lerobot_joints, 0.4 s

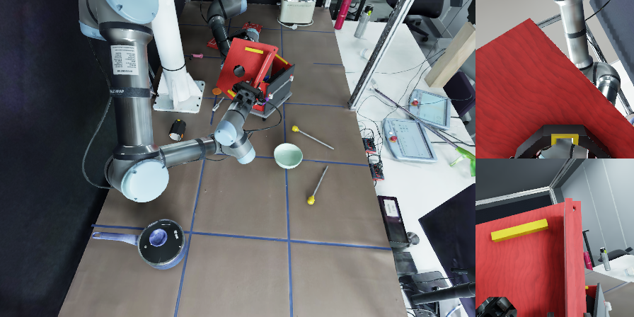R joints 45 -86 94 34 106 46, 419 -281 347, 30 95 -4, 91 -29 -29, 30. L joints -26 -151 -57 -208 -111 6, 354 -204 353, -12 -99 8, -89 7 -45, 83. Camera 404 -1125 1024, -3 57 -82, 100 7 1
{"right_j1.pos": 44.6, "right_j2.pos": -86.5, "right_j3.pos": 94.3, "right_j4.pos": 33.8, "right_j5.pos": 105.8, "right_j6.pos": 45.6, "right_grip.pos": 35, "left_j1.pos": -25.9, "left_j2.pos": -150.7, "left_j3.pos": -57.0, "left_j4.pos": -208.3, "left_j5.pos": -111.4, "left_j6.pos": 6.5, "left_grip.pos": 94}

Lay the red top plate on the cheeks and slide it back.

{"right_j1.pos": 45.1, "right_j2.pos": -87.5, "right_j3.pos": 94.3, "right_j4.pos": 34.9, "right_j5.pos": 106.2, "right_j6.pos": 45.9, "right_grip.pos": 34, "left_j1.pos": -25.9, "left_j2.pos": -150.6, "left_j3.pos": -57.1, "left_j4.pos": -208.4, "left_j5.pos": -111.5, "left_j6.pos": 6.4, "left_grip.pos": 48}
